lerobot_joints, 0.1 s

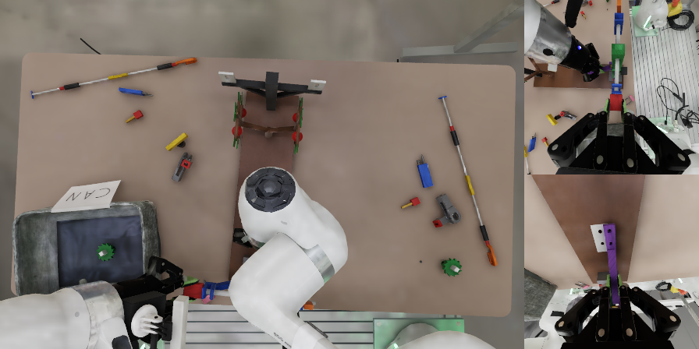R joints 17 12 30 -117 12 112 49, 313 3 68, -39 3 -92, -9 -100 0, 16. L joints -48 -46 15 -154 -17 122 71, 266 140 221, -8 -48 -87, -99 12 2, 26. Camera 455 -8 852, 2 2 -100, -1 -100 -2
{"right_j1.pos": 16.8, "right_j2.pos": 12.3, "right_j3.pos": 30.1, "right_j4.pos": -116.7, "right_j5.pos": 12.4, "right_j6.pos": 112.3, "right_j7.pos": 48.5, "right_grip.pos": 18, "left_j1.pos": -47.5, "left_j2.pos": -45.9, "left_j3.pos": 15.4, "left_j4.pos": -153.8, "left_j5.pos": -17.0, "left_j6.pos": 122.2, "left_j7.pos": 70.7, "left_grip.pos": 30}

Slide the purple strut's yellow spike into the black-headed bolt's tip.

{"right_j1.pos": 16.5, "right_j2.pos": 12.9, "right_j3.pos": 30.0, "right_j4.pos": -115.9, "right_j5.pos": 13.1, "right_j6.pos": 111.1, "right_j7.pos": 48.4, "right_grip.pos": 0, "left_j1.pos": -47.5, "left_j2.pos": -45.9, "left_j3.pos": 15.4, "left_j4.pos": -153.8, "left_j5.pos": -17.0, "left_j6.pos": 122.2, "left_j7.pos": 70.7, "left_grip.pos": 1}
